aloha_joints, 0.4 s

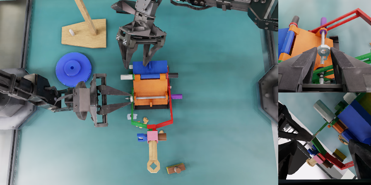R joints -27 38 -14 50 80 12, 88 33 117, -71 30 -63, 29 -70 -66, 70. L joints -7 15 63 -12 -64 14, -18 59 100, 7 -97 -23, -99 -3 -17, 16. Camera -156 -7 792, 22 4 -97, 0 -100 -5
[-0.130, 0.267, 1.094, -0.206, -1.116, 0.252, 0.22, -0.479, 0.661, -0.238, 0.877, 1.401, 0.203, 0.95]

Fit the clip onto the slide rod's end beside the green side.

[-0.129, 0.286, 1.110, -0.207, -1.141, 0.270, 0.00, -0.479, 0.661, -0.238, 0.877, 1.401, 0.203, 0.96]
